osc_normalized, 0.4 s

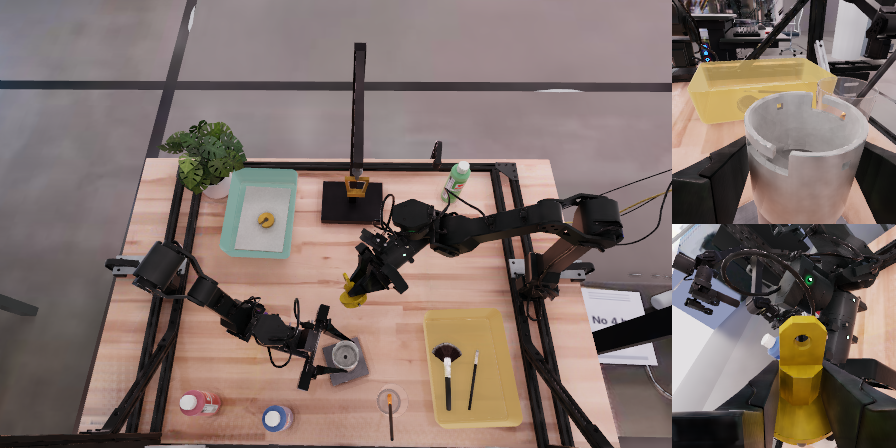R -66 -8 228, -61 77 -18, 60 30 -74, 22. L -177 3 95, -23 -96 -18, -97 23 0, 58. Camera -296 12 1025, 43 2 -90, 1 -100 -1

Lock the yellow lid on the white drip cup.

[-0.261, 0.042, -0.141, 0.314, -0.422, 0.262, 0.77, 0.000, 0.000, 0.000, 0.000, 0.000, 0.000, -0.13]
